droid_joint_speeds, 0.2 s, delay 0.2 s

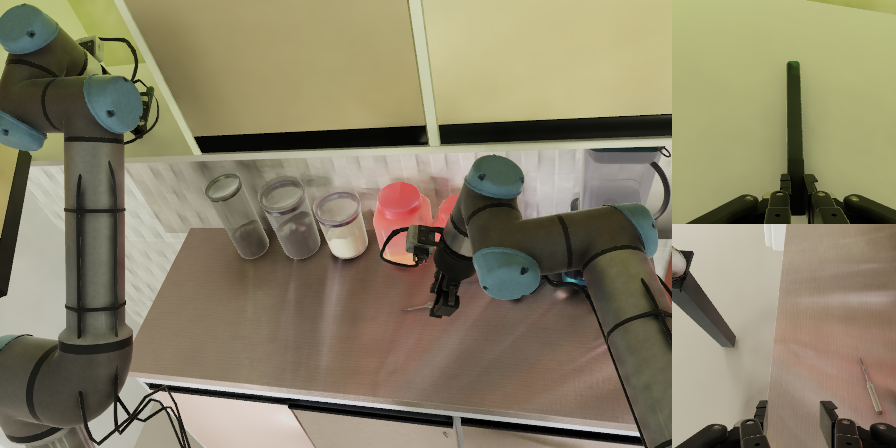R joints 103 -87 85 -91 -69 99, 458 -37 307, -4 35 -93, 100 9 -1, 46. L joints 87 -71 25 -69 -83 -195, 624 516 597, 42 10 -90, 24 -97 0, 14. Camera -128 -186 1160, 64 31 -71, 21 -95 -23

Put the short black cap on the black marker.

[0.00, 0.00, 0.00, 0.00, 0.00, 0.00, 0.47, 0.00, 0.01, -0.02, 0.01, -0.01, 0.00, 0.61]
